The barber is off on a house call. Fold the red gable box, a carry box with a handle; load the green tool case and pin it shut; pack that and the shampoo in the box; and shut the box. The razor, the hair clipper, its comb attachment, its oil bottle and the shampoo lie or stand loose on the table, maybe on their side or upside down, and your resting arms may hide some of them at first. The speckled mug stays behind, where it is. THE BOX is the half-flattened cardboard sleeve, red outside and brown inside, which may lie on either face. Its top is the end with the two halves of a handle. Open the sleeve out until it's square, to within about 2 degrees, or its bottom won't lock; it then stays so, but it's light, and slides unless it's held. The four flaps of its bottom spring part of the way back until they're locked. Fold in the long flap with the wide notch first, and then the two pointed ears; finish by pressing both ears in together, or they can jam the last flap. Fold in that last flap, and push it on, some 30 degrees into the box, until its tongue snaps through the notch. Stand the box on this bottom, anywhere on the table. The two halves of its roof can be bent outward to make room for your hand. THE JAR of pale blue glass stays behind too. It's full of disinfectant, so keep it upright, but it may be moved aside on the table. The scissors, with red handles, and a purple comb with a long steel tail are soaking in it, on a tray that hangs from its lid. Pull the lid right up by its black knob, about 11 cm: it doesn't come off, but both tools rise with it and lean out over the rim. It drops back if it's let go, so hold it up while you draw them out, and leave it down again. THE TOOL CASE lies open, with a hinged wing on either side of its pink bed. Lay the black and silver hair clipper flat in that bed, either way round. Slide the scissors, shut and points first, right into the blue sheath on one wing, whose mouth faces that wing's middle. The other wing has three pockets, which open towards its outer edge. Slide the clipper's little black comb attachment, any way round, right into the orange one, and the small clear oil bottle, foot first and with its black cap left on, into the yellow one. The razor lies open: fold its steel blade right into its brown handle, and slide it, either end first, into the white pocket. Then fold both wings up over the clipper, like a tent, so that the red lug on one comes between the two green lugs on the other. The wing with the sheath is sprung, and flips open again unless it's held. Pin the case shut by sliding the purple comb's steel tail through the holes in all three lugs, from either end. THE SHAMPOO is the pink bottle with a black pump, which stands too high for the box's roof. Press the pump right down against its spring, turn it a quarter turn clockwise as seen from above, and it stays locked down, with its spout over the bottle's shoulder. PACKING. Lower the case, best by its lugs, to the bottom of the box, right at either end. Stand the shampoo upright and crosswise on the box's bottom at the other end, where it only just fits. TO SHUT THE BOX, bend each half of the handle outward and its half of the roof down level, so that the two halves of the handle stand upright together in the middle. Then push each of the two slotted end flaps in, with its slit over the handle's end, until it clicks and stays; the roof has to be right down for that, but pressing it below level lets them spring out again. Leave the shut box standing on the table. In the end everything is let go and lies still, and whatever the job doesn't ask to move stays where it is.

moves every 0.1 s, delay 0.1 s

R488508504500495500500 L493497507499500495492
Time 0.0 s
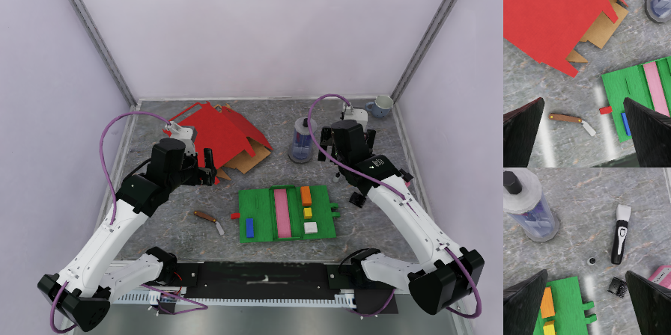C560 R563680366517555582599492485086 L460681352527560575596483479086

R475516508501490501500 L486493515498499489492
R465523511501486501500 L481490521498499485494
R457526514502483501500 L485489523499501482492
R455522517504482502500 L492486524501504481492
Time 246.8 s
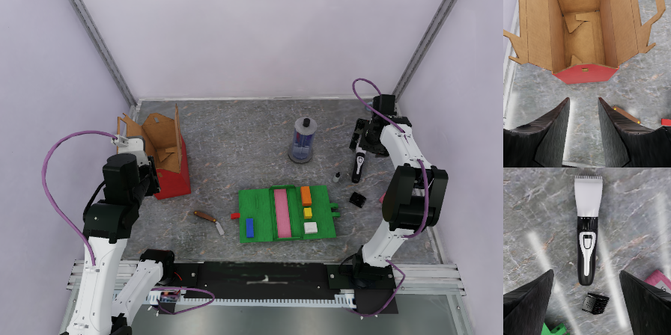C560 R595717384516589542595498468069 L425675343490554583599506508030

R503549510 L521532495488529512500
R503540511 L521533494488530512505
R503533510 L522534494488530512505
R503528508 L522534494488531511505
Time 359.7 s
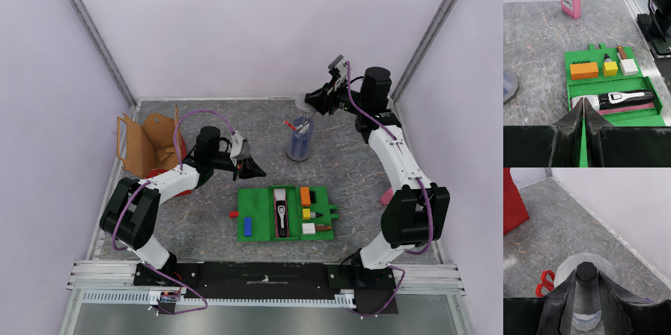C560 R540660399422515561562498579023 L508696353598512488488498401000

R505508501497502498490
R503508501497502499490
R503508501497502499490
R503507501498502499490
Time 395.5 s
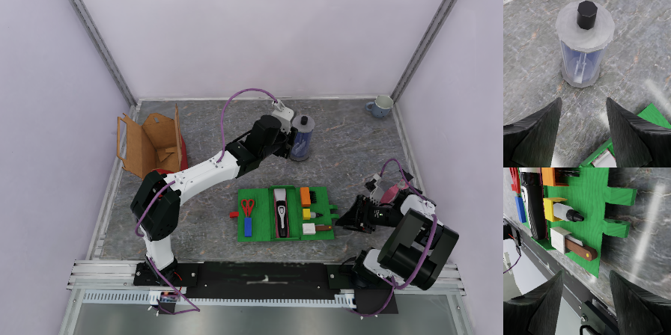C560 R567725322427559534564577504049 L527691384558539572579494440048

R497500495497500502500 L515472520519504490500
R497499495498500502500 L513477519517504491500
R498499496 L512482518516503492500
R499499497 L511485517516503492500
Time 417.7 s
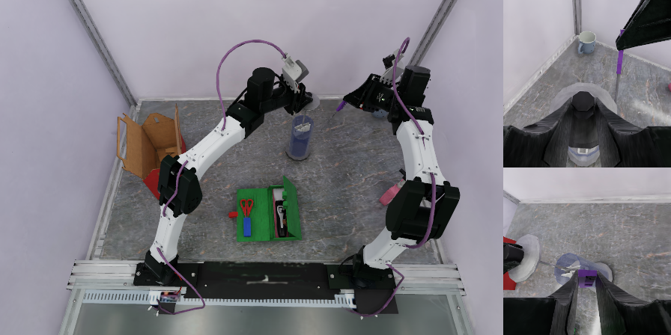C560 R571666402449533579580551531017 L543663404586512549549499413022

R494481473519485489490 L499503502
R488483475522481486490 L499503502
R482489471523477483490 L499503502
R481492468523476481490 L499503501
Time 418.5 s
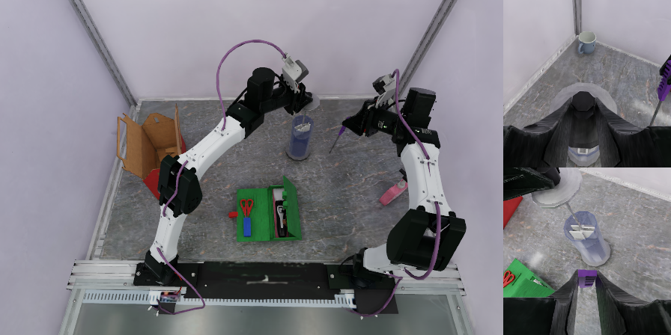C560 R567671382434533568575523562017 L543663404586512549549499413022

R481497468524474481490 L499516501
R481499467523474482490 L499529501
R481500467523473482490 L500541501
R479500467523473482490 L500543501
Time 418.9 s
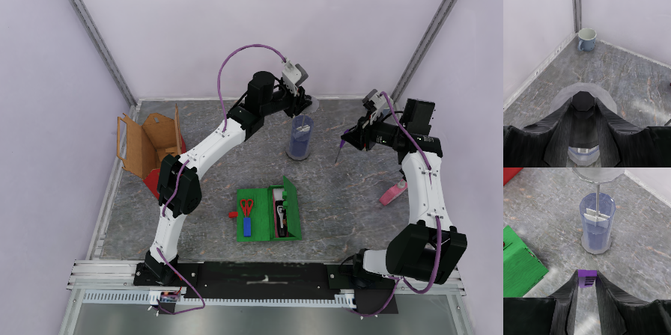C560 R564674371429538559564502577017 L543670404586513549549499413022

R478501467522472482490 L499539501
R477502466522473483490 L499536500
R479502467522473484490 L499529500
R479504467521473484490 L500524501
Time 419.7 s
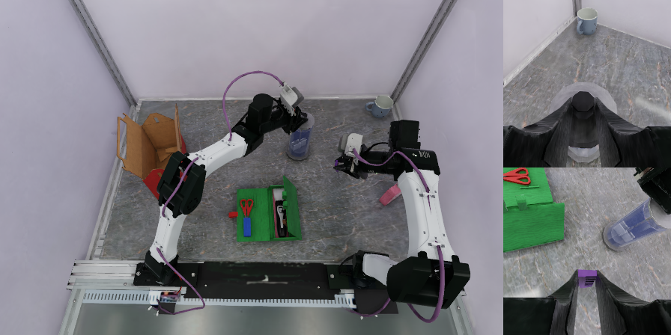C560 R555680348422551536520466592017 L542686403586512549549500413022

R485508472520476482490 L501511503499500499506
R486508473519477483490 L501511503
R487508473519478483490 L501511503499500500514
R487508474519478483490 L501511503499500500512
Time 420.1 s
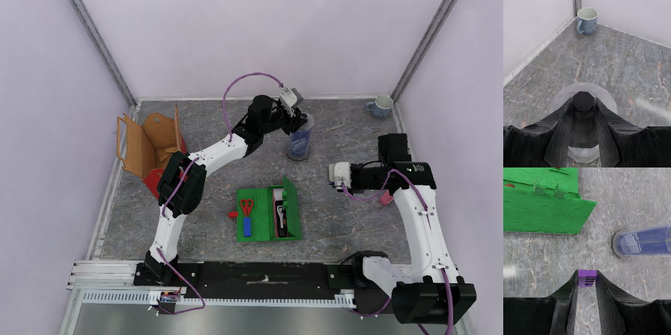C560 R551684337425560527494454588017 L542686403586511549549500413024

R487509475518478483490 L501512503498500500526
R488508476518479483490 L501515501497500501517
R488509478517480483490 L489511494496500502512
R488509478517480484490 L477504486496500502500
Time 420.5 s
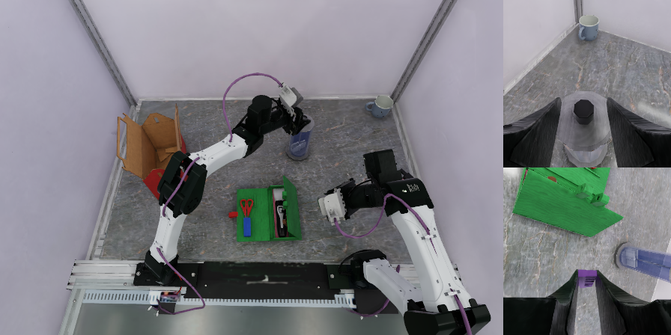C560 R547689325431570519467446578017 L543686403586509549550501413050

R488508479517481484490 L466492480496501502500
R489508481517482484490 L459468476
R488507481517483485490 L468469482
R488507483517486486490 L481473488
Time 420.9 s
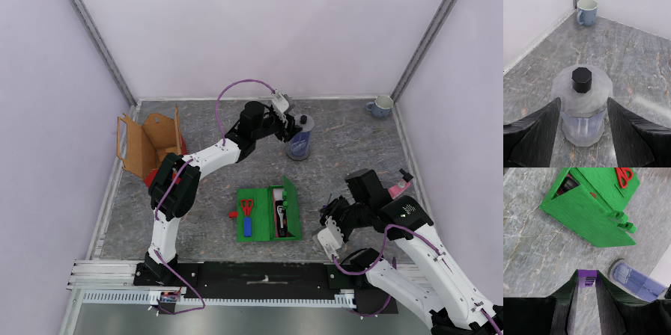C560 R544693313440579513440445558017 L533687399586512549550499413050

R487507484517488486490 L493483491
R486506485517489487490 L497494492
R485504485517490488490 L497496493
R484503485517492489490 L497495494
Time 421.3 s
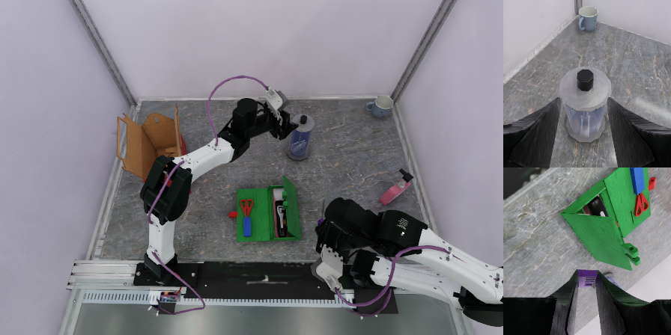C560 R542697303452587511419451534017 L532684398587512549549499413050

R483505483516492489490 L497493495
R481506481515492489490 L498492496
R482505482514493491490 L499494498
R482503483512494494490
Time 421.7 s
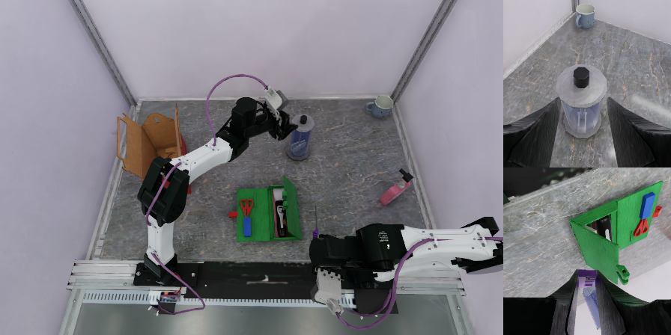C560 R539701295466593515407464513017 L531682396587512548548499413050

R482500485510495497490 L500503501
R484497490506497501490 L500504501
R483495490505497502490 L501503501
R483494489504497503490 L501503501
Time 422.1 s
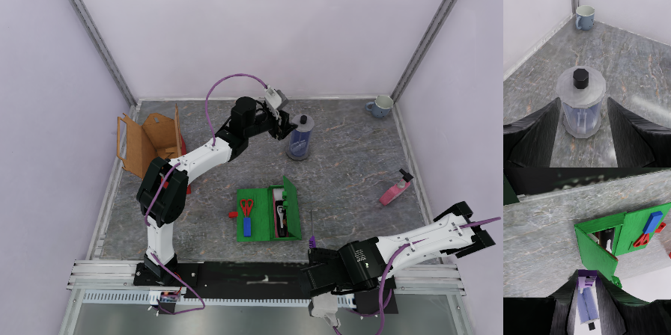C560 R538704292475594522404473505017 L531682396587512548548499413050

R483495487504495502490 L501502501
R482494486503496502490 L500502502
R482493487502496503490 L500502502
R481492486501496504490 L500502502
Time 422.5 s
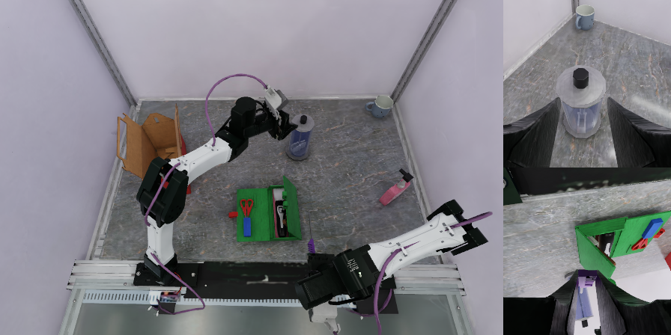C560 R538706289480595525402479499017 L531682396587512548548499413050

R481492486501495504490 L501502501
R481492487501496505490 L501502501
R482491490500498506490 L501502501
R483490492499499507490 L500502501
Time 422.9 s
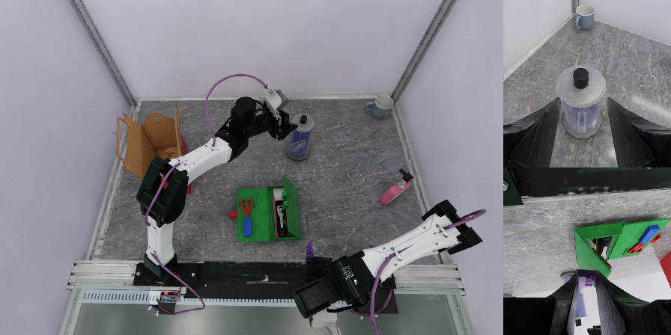C560 R537707288481595526402482495017 L531682396587512548548499413050

R483490493499499507490 L500502502
R484490493499499507490 L501502501
R484490493499499507490 L501502501
R485491493499499506490
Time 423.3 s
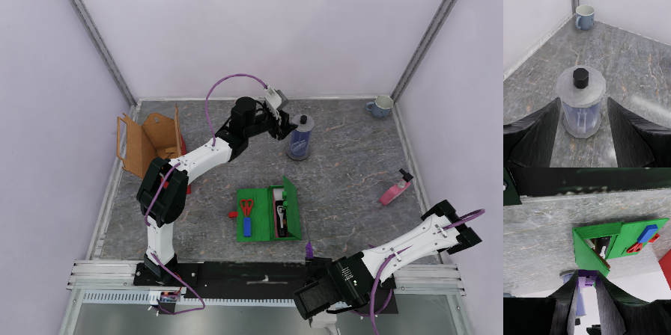C560 R536705287479594526402480495017 L531682396587512548548499413050

R489495495499500504490
R493498497499500503490
R496500498
R498500499
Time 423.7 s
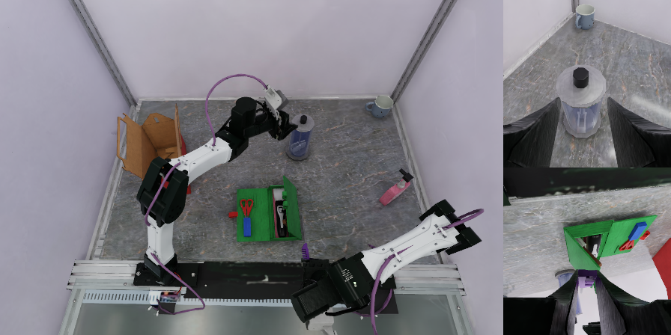C560 R533704286476594526403477495017 L531682396587513548548499413050

hold
L500498501
L500497501
L500497500
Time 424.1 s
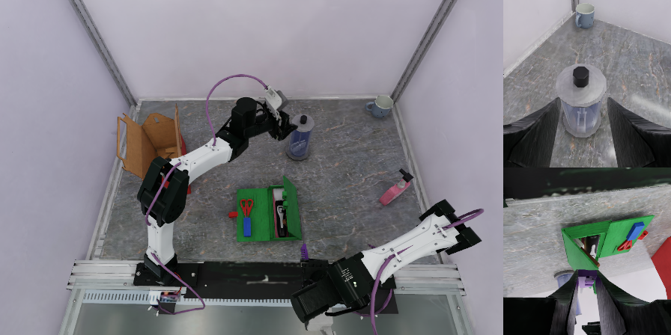C560 R533704286475594525403476495017 L531683396587512548548499413050

L500498500
L500498500
L500498501
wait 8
L490506491495496498500
L480512482488492496500
L479514481488492496500
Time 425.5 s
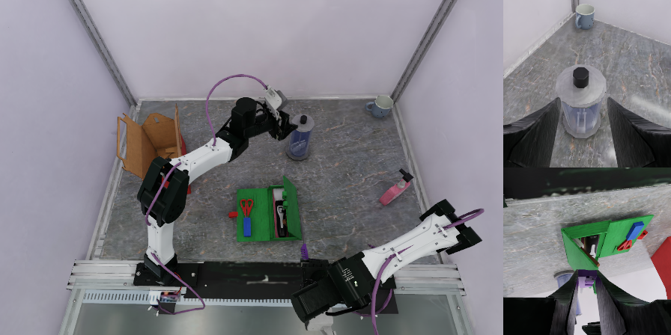C560 R533704286475594525403475495017 L530686395586514549550495413050

L474509476486491494500
L472497475487489491500
L475493478489491492500
L474496476488490492500
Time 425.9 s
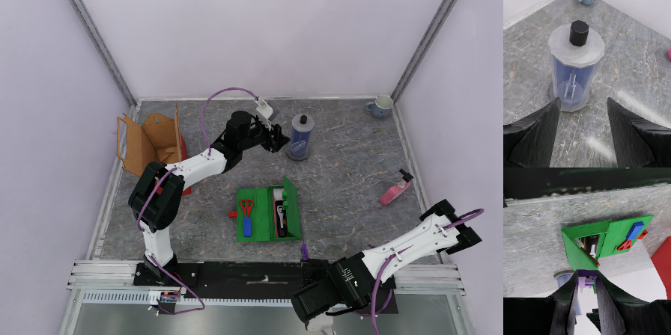C560 R533704286475594525403475495017 L523693388582521553557480420050

L473499477486489491500
L474505479487490493500
L472508477485489493500
L470508478485488493500
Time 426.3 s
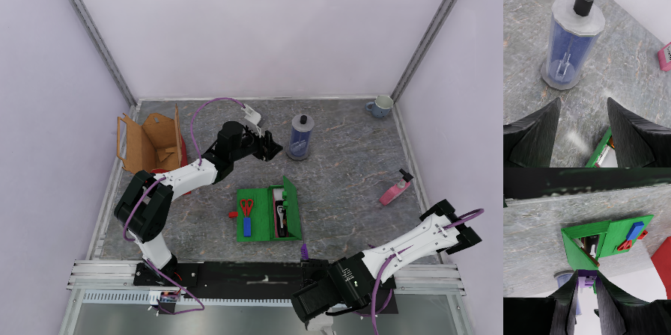C560 R533704286475594525403475495017 L517695382579524557562466429050

L473507480487490494500
L471509479486489494500
L470510477484488493500
L473513479486490495500
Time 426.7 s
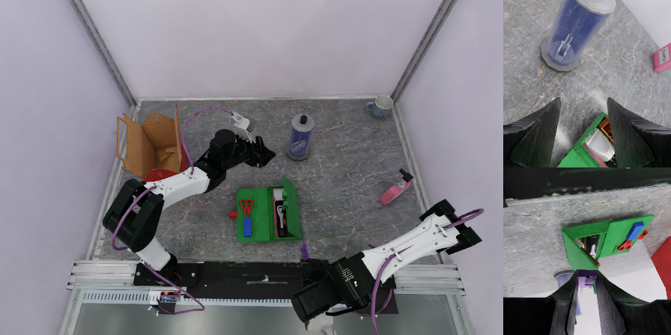C560 R533704286475594525403476495017 L510699376574528561566454441050

L470515476484489494500
L469517475482488494500
L472518477484490496500
L470520475482489496500
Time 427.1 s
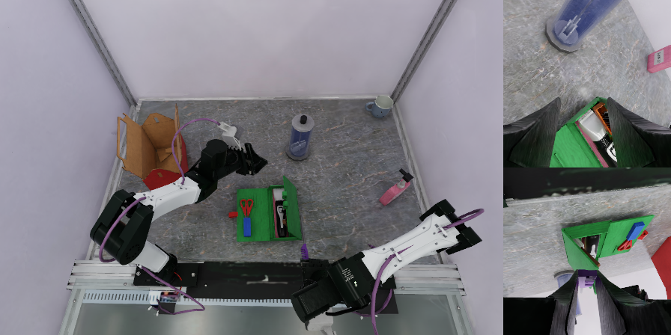C560 R533704286475594525403476495017 L502702369570532564568442455050

L470522474481489495500
L472523476482490497500
L470526473480490497500
L469526472479489496500
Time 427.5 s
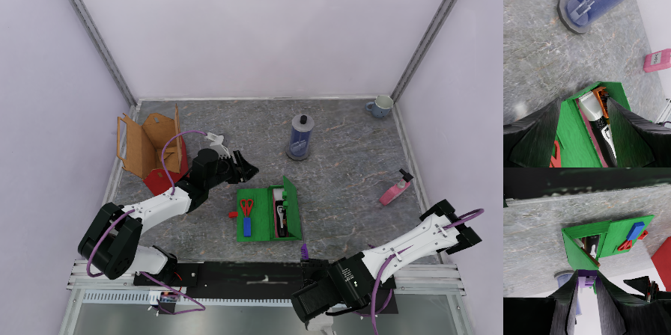C560 R533704286475594525403476495017 L495705364566538565568434469050

L472525474482491497500
L470528470480490497500
L471528470480490497500
L474527472481491497500
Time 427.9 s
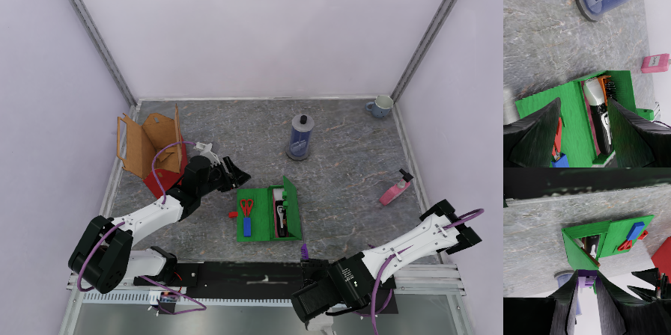C560 R533704286475594525403476495017 L488710358562544565567427486050

L477530475483493498500
L483531480486495499500
L486530483488497500500
L491528485491498500500
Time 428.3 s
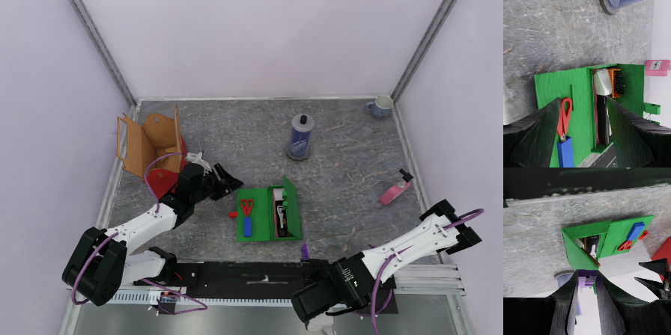C560 R533704286475594525403476495017 L482716353558550564566424500050

L494524489494500500500
L496523490496500500500
L497522492497501500500
L498517494
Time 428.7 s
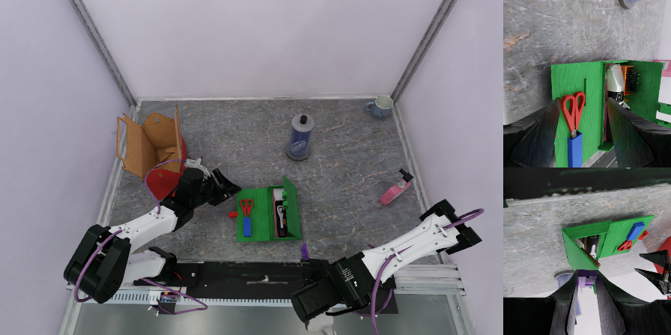C560 R533704286475594525403476495017 L481722352557553562566425504050

L499515495
L499514495
L498515495
L498512494
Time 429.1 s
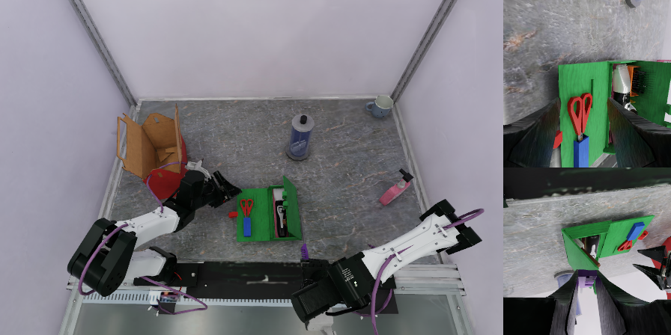C560 R533704286475594525403476495017 L481725352557553563566425504050

L498509494
L498506494
L498506494
L497507493
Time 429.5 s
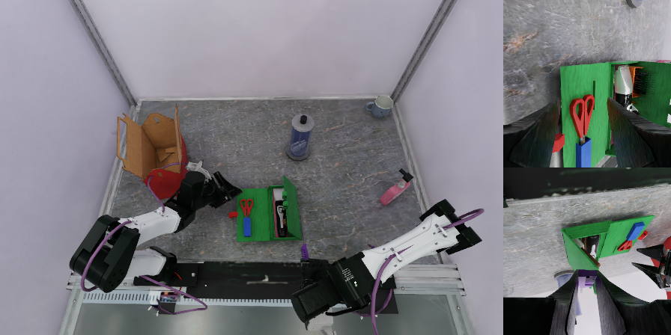C560 R533704286475594525403476495017 L481725352558552563565424503050

L497508493
L497507493
L498504496
hold
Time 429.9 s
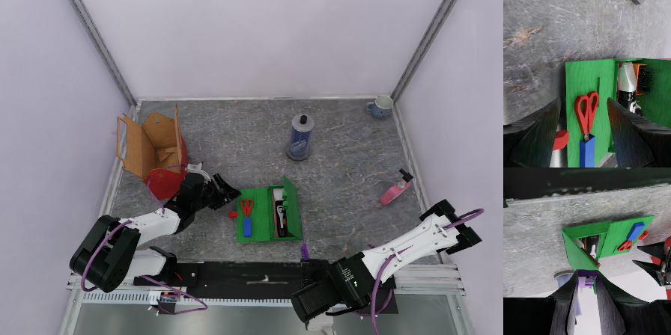C560 R533704286475594525403476495017 L481727351558553562565424504050

hold
hold
hold
R500500500500500500505 L505505502
L511510504500501500500
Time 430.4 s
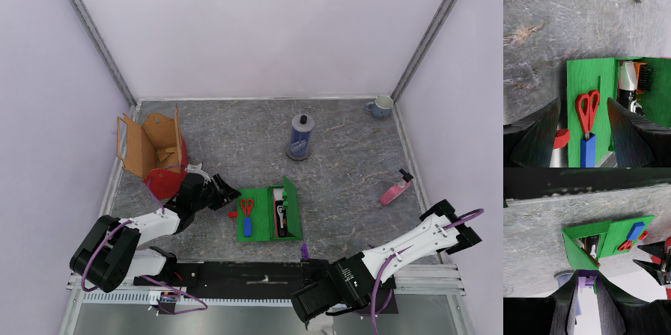C560 R533704286475594525403476495017 L481727351558553561565424504050

L516514505
L518515507500501499500
L520507509
L520500513503500497500
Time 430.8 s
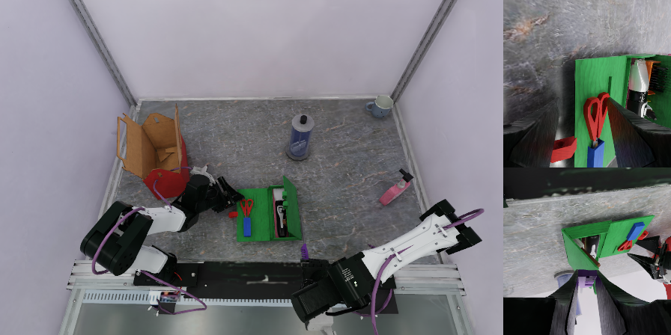C560 R533704286475594525403476495017 L484734350559556558566425505050

L518482512503499499500
L515469510502499502500
L515459507502499505500
L516454506501498506500
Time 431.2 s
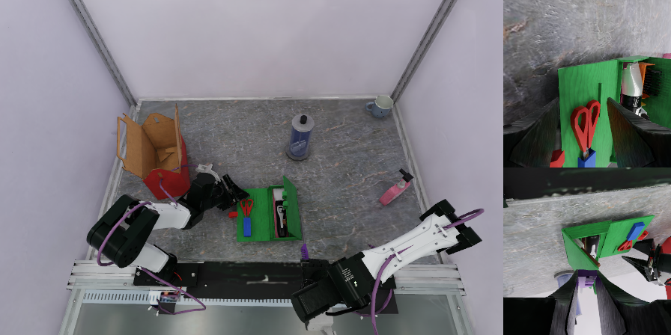C560 R533704286475594525403476495017 L489728352560554559565424503050

L519459503500499509500
L521465501498498511500
L524471499497498513500
L527474499497498513500
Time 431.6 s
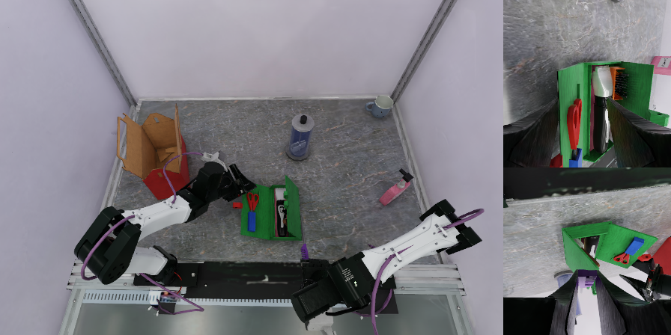C560 R533704286475594525403476495017 L496716354556557560571429501050

L530478500498497514500
L531485500497497514500
L532493501497496515500
L533496501498496515500
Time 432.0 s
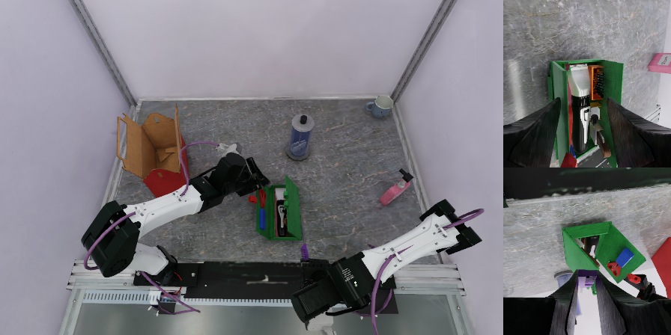C560 R533704286475594525403476495017 L507709354552563558577437499050

L530500501498496514500
L526502501499495513500
L521504501499495512500
L519505501500496511500
